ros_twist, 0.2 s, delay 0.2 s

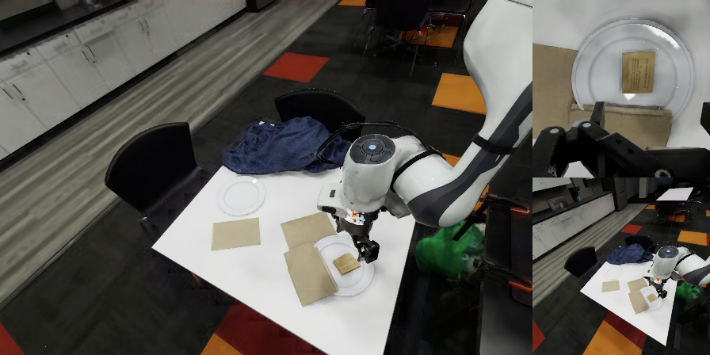R 489 158 132, -1 0 -100, -80 60 1, 88. Camera 457 509 791, 40 -53 -75, -87 -48 -12

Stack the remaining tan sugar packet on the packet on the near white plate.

finished: true
